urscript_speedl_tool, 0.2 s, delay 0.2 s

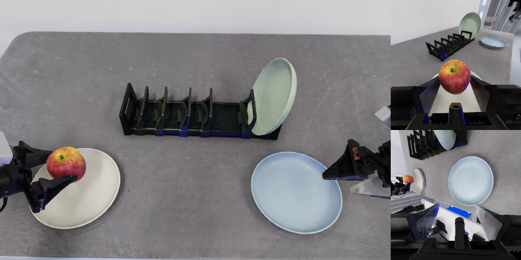R 264 475 251, -59 80 12, 80 60 -2, 84. L -268 524 312, 71 44 55, 61 -1 -79, 64. Camera 622, 0 79 61, 100 0 0

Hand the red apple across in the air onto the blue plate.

speedl(in_tool([0.003, 0.000, 0.000, 0.00, 0.00, 0.00]), a=5) # right
rq_move(1) # right
speedl(in_tool([0.000, -0.001, -0.002, 0.00, 0.00, 0.00]), a=5) # left
rq_move(184) # left
